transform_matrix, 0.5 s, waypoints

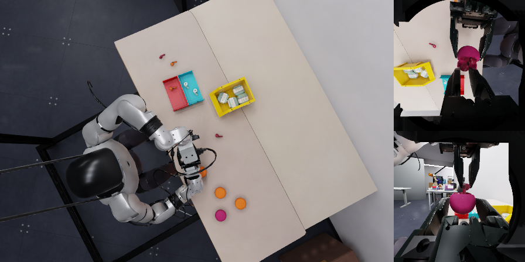R 258 -27 154, 15 95 26, 99 -16 3, 49. L 269 -6 190, 4 -6 -100, -100 8 -5, 16. Camera 290 -60 1077, 3 8 -100, 92 -40 0
right matrix: -0.069 0.986 0.152 0.258 -0.252 -0.165 0.953 -0.027 0.965 0.027 0.260 0.154; gripper: 0.049
left matrix: -0.078 -0.996 0.043 0.269 -0.995 0.076 -0.058 -0.006 0.054 -0.048 -0.997 0.190; gripper: 0.016

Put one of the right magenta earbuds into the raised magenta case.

right matrix: -0.069 0.986 0.151 0.258 -0.253 -0.163 0.954 -0.027 0.965 0.027 0.261 0.154; gripper: 0.006
left matrix: -0.088 -0.995 0.052 0.268 -0.994 0.084 -0.067 -0.009 0.062 -0.058 -0.996 0.186; gripper: 0.010
